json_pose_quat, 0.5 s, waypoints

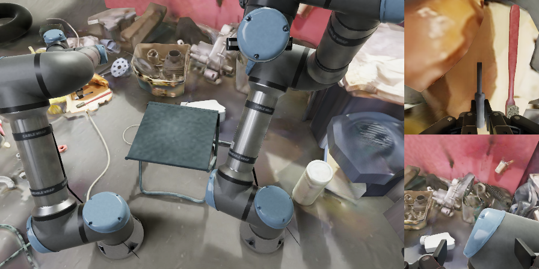R 271 -177 561, 79 -21 -58, -18 -98 11, 88. L 662 516 39, 0 0 -100, -82 -57 0, 14. Camera -341 -3 971, 63 -4 -78, -4 -100 2
{"right": {"position": [0.271, -0.177, 0.561], "rotation": [0.089, 0.887, -0.055, 0.449], "gripper": 0.088}, "left": {"position": [0.662, 0.516, 0.039], "rotation": [0.002, 0.886, -0.464, -0.002], "gripper": 0.014}}

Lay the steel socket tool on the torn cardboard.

{"left": {"position": [0.660, 0.516, 0.033], "rotation": [0.002, 0.886, -0.464, -0.003], "gripper": 0.028}}
